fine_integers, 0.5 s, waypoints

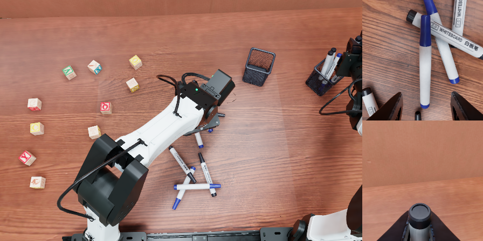R 469 -403 224, 94 -13 -32, -14 -99 0, 14. L 320 5 89, 19 2 -98, 25 -97 3, 41. Camera 29 32 896, 35 2 -94, -3 -100 -3
46927,-40305,22384,24781,-1729,17876,1390,31993,525,8910,30928,3973,3078,4080

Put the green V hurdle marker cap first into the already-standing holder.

46949,-40522,16796,24822,-1735,17885,860,33311,1357,3223,31592,4096,3360,3594
